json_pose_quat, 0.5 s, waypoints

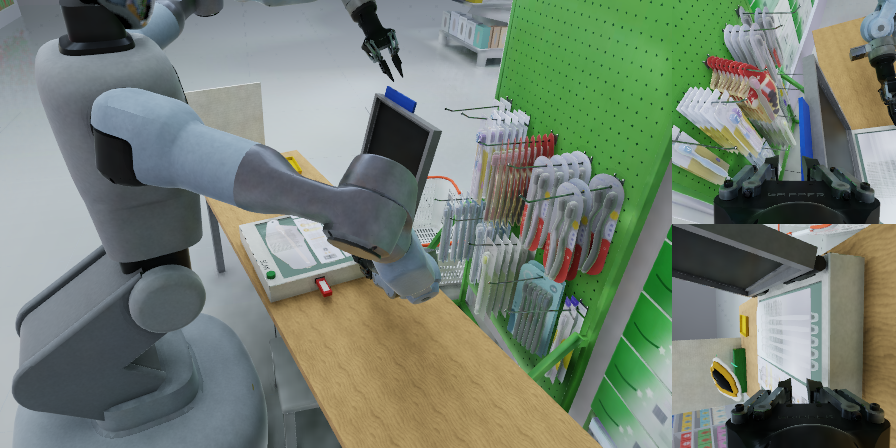R 437 -63 525, 5 91 -42, -2 -41 -91, 16. L 669 153 865, 18 -65 -74, -96 5 -28, 26. Camera -36 -909 1229, 38 75 -54, 89 -45 0
{"right": {"position": [0.437, -0.063, 0.525], "rotation": [0.540, -0.841, 0.020, -0.015], "gripper": 0.016}, "left": {"position": [0.669, 0.153, 0.865], "rotation": [0.156, 0.606, -0.708, 0.328], "gripper": 0.026}}

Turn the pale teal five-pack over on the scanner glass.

{"right": {"position": [0.435, -0.046, 0.506], "rotation": [0.539, -0.842, 0.019, -0.013]}}
